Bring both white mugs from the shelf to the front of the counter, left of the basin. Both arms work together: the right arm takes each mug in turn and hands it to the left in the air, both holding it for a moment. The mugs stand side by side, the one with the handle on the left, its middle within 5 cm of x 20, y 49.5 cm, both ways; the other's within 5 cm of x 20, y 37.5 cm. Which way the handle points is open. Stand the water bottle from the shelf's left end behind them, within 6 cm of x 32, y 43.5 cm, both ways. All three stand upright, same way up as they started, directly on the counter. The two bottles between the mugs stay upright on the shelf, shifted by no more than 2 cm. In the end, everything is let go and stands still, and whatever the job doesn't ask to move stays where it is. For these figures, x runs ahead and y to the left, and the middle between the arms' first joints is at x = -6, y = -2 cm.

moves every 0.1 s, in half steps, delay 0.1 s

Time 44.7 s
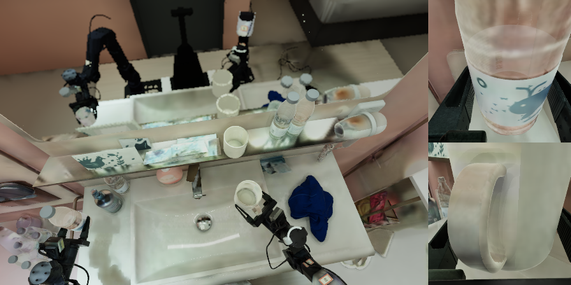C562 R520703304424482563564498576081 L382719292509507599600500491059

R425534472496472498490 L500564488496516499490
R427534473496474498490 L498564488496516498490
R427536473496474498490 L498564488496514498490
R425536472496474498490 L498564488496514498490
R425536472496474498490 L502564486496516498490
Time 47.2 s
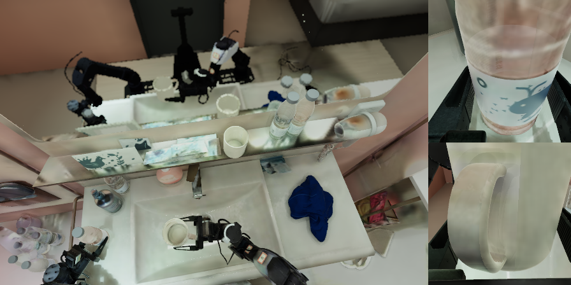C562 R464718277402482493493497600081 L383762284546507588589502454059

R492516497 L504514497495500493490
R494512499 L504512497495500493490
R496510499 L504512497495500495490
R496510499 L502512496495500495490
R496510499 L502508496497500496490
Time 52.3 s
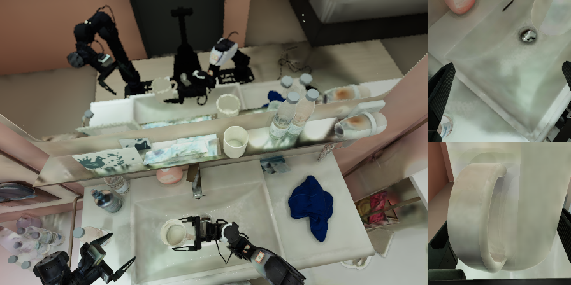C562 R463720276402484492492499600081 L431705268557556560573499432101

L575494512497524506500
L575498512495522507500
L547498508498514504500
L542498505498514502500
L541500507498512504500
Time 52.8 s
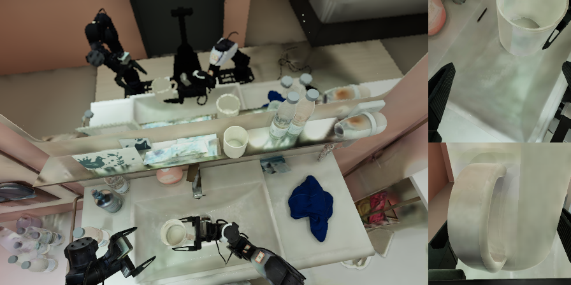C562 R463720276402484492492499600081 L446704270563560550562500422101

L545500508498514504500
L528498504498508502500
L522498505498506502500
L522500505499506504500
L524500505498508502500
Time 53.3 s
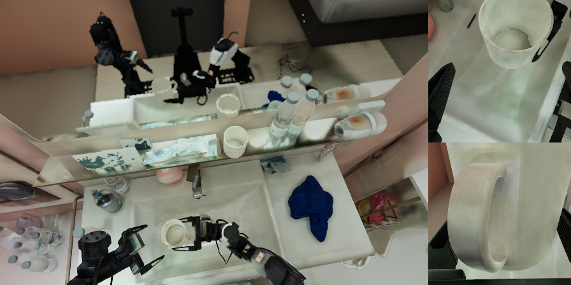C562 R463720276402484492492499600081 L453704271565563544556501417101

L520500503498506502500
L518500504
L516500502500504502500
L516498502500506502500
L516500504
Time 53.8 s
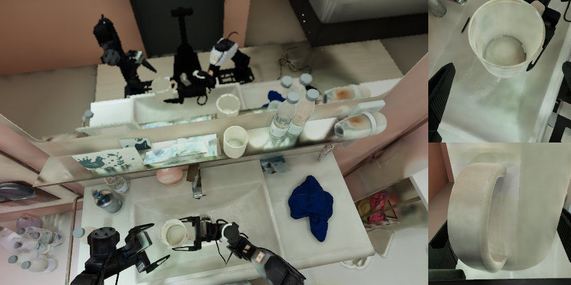C562 R463720276402484492492499600081 L457704271566564540552500415101

L510500503
L504500501
hold
hold
L509510509
L518520518
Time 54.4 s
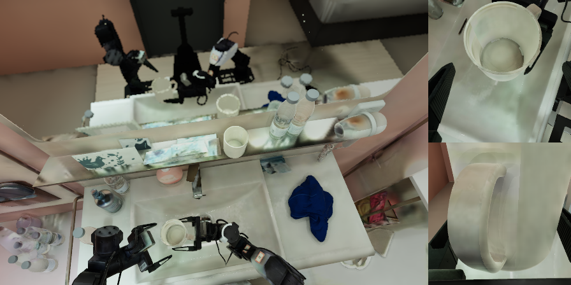C562 R463720276402484492492499600081 L459704272566564540552500414101

L524530519
L524530517
L521524511
L513512506
L512510503
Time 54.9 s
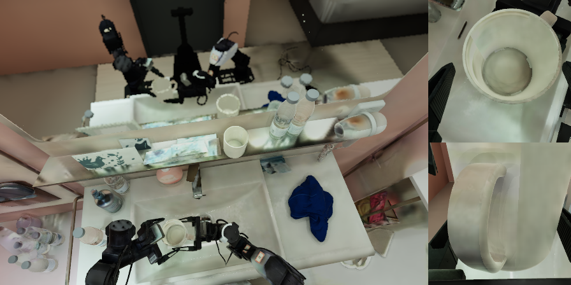C562 R463720276402484492492499600081 L464711277566565539551499414101

L511510505
L511512505
L511510505
L510508503
L510510503
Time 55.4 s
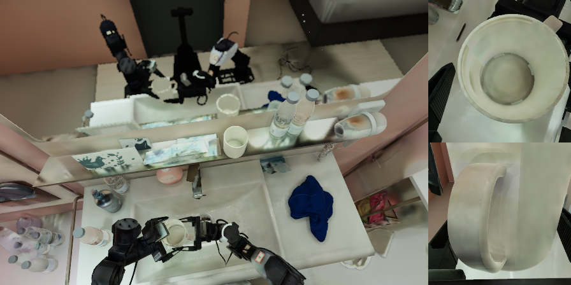C562 R463720276402484492492499600081 L467713278566564539551499414101

L510508503
L506504503500502500460
L502502500500502500460
L500500500500500500460
L500498500500500500460
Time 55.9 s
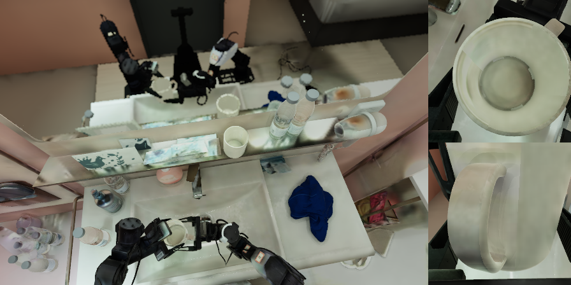C562 R463720276402484492492499600081 L468714278566564539551500414082

L500500500500500500460
L500498500502500500460
hold
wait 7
R500498500500500500522
R500498500500500500522
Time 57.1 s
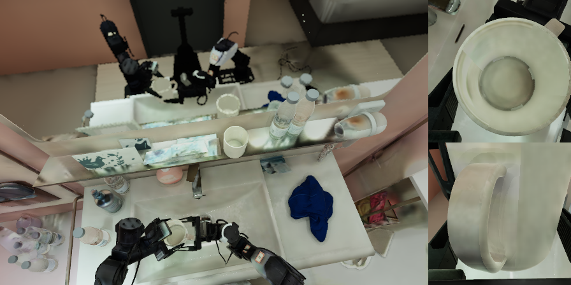C562 R463720276402483492492499600083 L468714278566565539551499414082

R500500500500500500518
R498510500 L502492502
R498514502 L502490500
R498512502 L502492500
R498508502 L500494500
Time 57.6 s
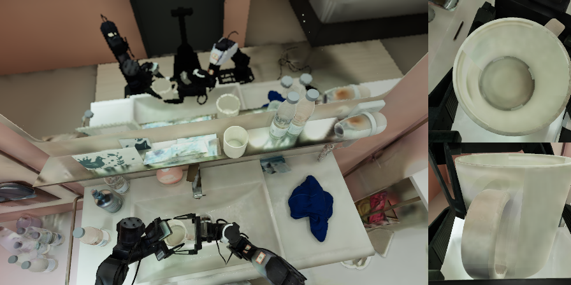C562 R463718276402482492492498600101 L468715279565565538551499414082

R512506502 L500496500
R528504504
R543500508 L479498493
R555488513502504500500 L457500489
R556484517502508500500 L438506482498492502490
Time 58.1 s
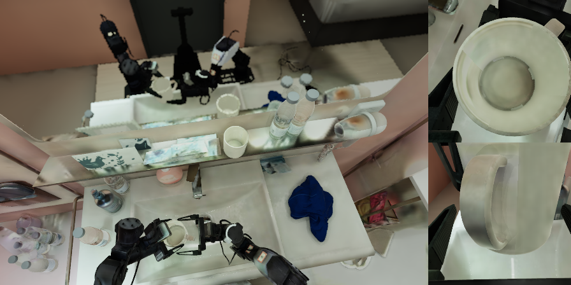C562 R469721276402484491491500600101 L465714277566564538550500413082

R557482515502508502500 L432512479496488501490
R556478519504510502500 L432518477496484499490
R554478523502512502500 L432524477498478500490
R551474527502516502500 L434528478498476500490
R549470528502518502500 L437528476498474500490
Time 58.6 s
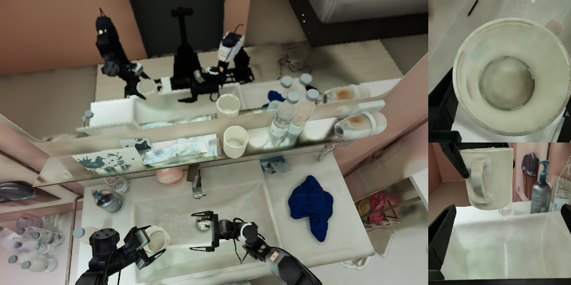C562 R480719280401484500500500600101 L448717273560565547562500422082

R544466532504522502500 L436530478498472500490
R542466536504524502500 L434530478498472500490
R540466533502524502500 L434530478498472500490
R538468535502524502500 L436530478498472500490
R538466533502524500500 L437530476498472500490
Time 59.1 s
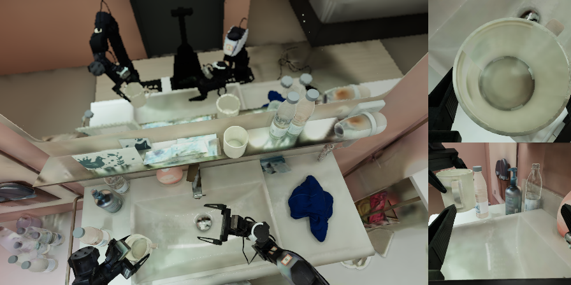C562 R488713288403483518519499598101 L433724268547564560579500438082

R540468533502524500500 L437530476496472498490
R540464533502524502500 L436530478496472498490
R540464533502524502500 L434530480498472500490
R538466533502522502500 L434530478498472500490
R538464533504522502500 L437530476498472500490
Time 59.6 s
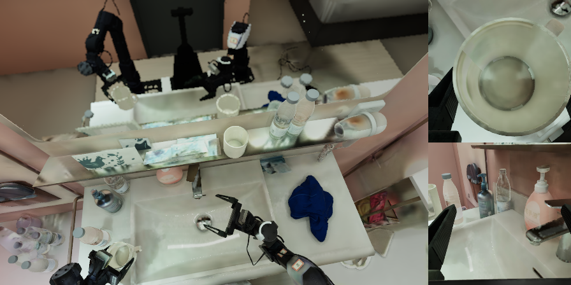C562 R496707297409483537538500593101 L417730263532565569591499459082

R540466535504524501500 L436530478498472500490
R540466535502524500500 L436528478500474498490
R540464533502524502500 L436530478500474498490
R538464533504524502500 L435530476498472498490
R538466533504524501500 L437530476498472498490
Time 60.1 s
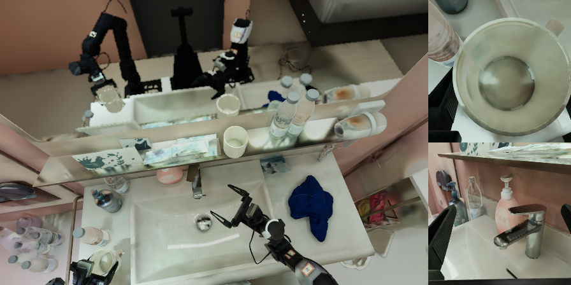C562 R504701305418482555556499583101 L401736258515564575598500481082

R538468533502524500500 L436530478498472498490
R540466533502524502500 L436532478496472498490
R538466533504524502500 L437534476496472498490
R538468533504524501500 L435534476498472498490
R538470533502522500500 L435534476498472498490
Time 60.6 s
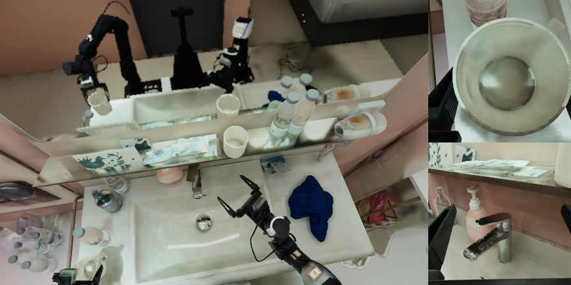C562 R512695313431481570572499570101 L385741253497564577600500503082

R540468533502522500500 L440542478498474498490
R540466533502524502500 L448550479498476498490
R536470531502522502500 L466560484497484496490
R529476526502518500500 L481558490497490496490
R525482523502516500500 L489552493497492496490
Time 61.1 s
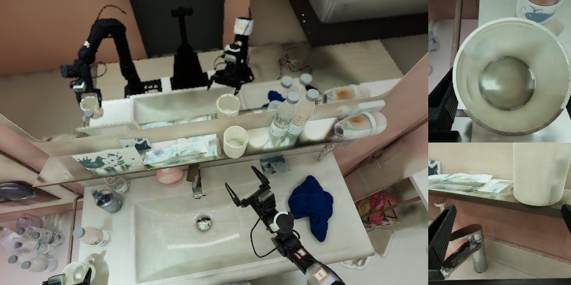C562 R520688320445480581583499556101 L374751250485564575598500519082

R516490514502510500500 L495532493
R515492512500508500500 L497528496
R516494514500508498500 L498528498
R514492514500508498500 L501530496
R514494514500508500500 L501528496
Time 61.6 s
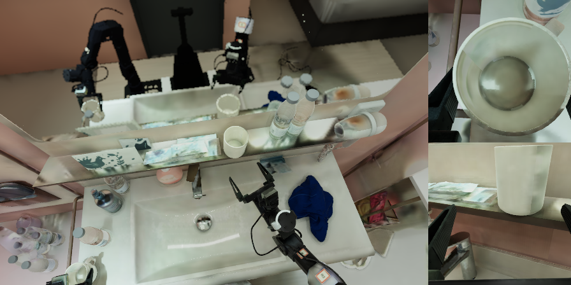C562 R523685323451479585587499550101 L373757249484564575598500521082

R512496514500506500500 L500524498
R512498514500506500500 L500524498
R512498514500506500500 L501524496
R510498513500506498500 L501522496
R507500511 L501514496
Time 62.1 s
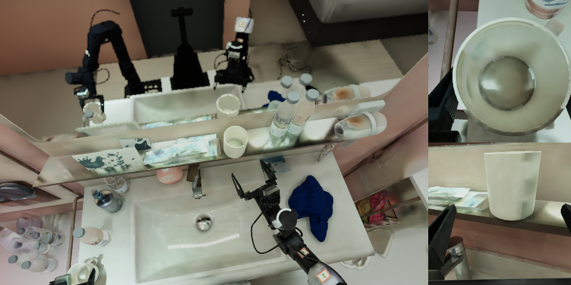C562 R525684324455479587589499546101 L373761250483564575598501521082

R505502507 L502512496
R505504505 L502512496
R505504505 L502512496
R505502505 L502512496
R503502504 L502510496
R501502504 L502508496
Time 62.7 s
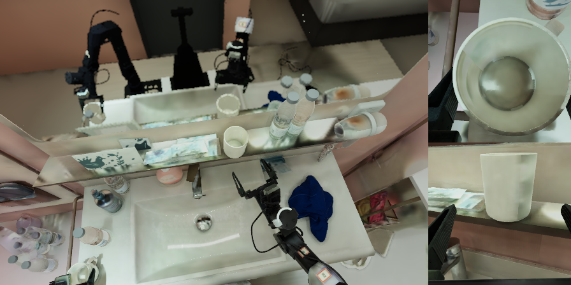C562 R525684325455479587589498545101 L373761250483564575598501521082

R500502502 L502508496
L502506498
L500506498
L500506498
L500504498
L500504498
L500504498
L500504498
L500504498
L500504498
L500504498
L500504498
L500504498
R492504519494500499500 L500504498500500498520
R483510540490500497500 L500504498500500498520
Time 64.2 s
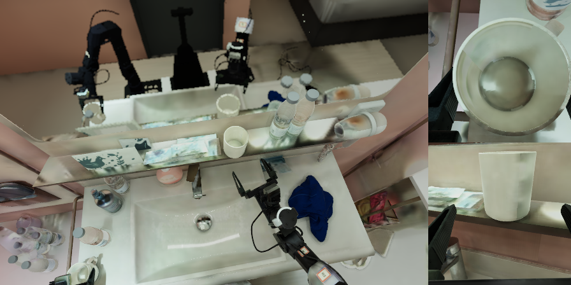C562 R525684326455480587589498545101 L373761250483564575598500521084

R477514558489500495500 L502502498500500500516
R473522569485500492500 L499490504
R468522575489500495500 L502468498501504504500
R466520574494500497500 L505450493502508502500
R464522574 L503428490504510502500
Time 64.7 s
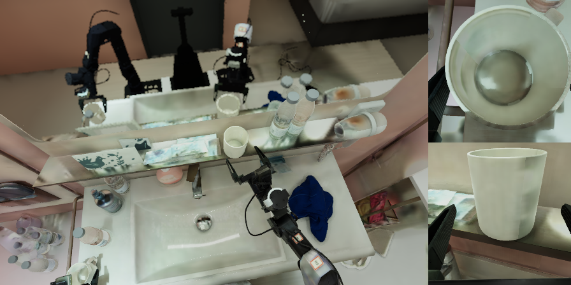C562 R519684340455488589589498545101 L374760248487566574598499519100

R465524572 L502424488504508502500
R475524551 L497444492503504504500
R486526529496500499460 L499452494501504504500
R495518511496500499460 L503454492502506502500
R499504504498500500460 L501452494504506502500
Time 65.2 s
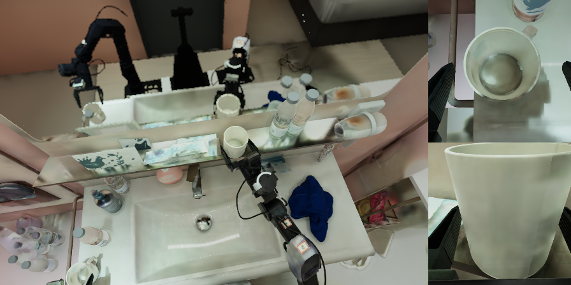C562 R514687349455490589589498545078 L375747245491565575599499513100

R502500500500500500460 L499460496
R502498500500500500460 L498474498
R505492495500500500460 L500486500
R505488491 L500492502
R507484491 L500494502
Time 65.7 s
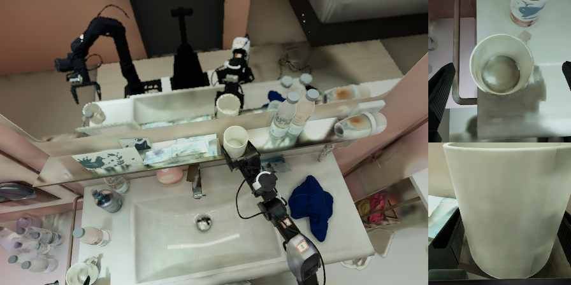C562 R514687349455490589589498545078 L375743244491565576599499512100

R507482489 L500494502
R508480487 L500494502
R508476485 L500496502
R508476487
R505476489
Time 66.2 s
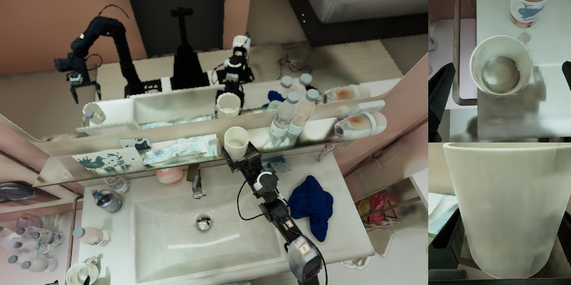C562 R515687348455493589589498545078 L375742245491565576599499512100

R505478491
R503478490
R505478493
R503478492
R505478493
R503480492
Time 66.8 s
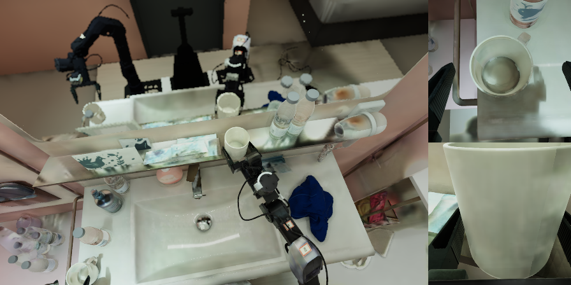C562 R515686347455493589589498545078 L375742245491564576599499512100

R503482494
R501488496
R500496500
hold
hold
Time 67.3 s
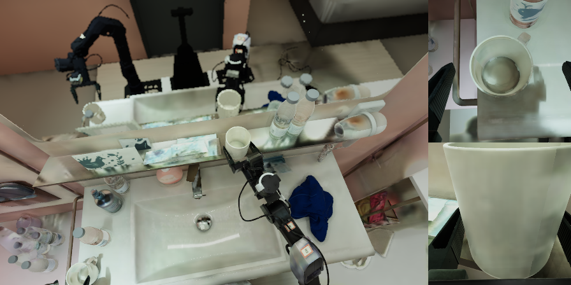C562 R516684346455491589589498545078 L375742245491564576599499512100

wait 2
R510500481 L518492504500508500500
R519500460 L535484510500514500500
R530492439 L548474518500518500500
R536474424 L554470521500522500500
R528478419504496502490 L558470521500522502500
R519482416504494502490 L556472519500522502500
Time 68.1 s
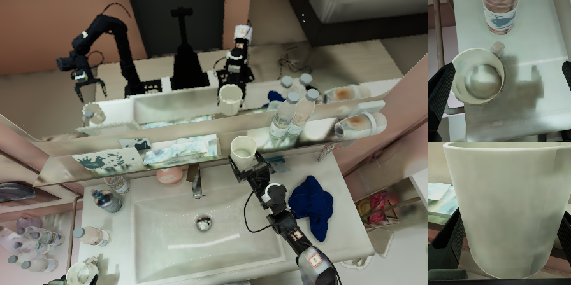C562 R522686336455492589589498545078 L386737248503564576600499497100

R494496419502488502490 L558472519500522502500
R473506424502482500490 L556472519500520500500
R456516436502478500490 L556472519500520500500
R447524445500478500490 L556472519500522502500
R444530451500480500490 L556472519500522502500
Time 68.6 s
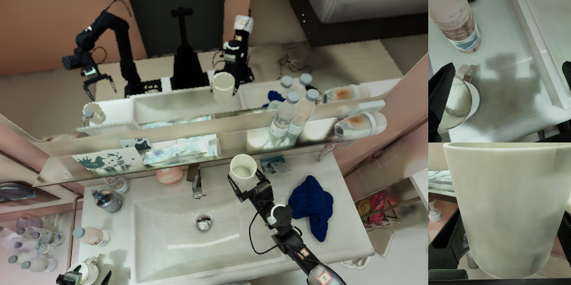C562 R516688321444491582583498556078 L401730253517564575598499478100

R442532452498480500490 L558472519500522500500
R442534452498478500490 L558472519500522500500
R442532452500478498490 L556472519500520502500
R441534454500478498490 L556472519500520502500
R439538454498478498490 L558472519500522502500
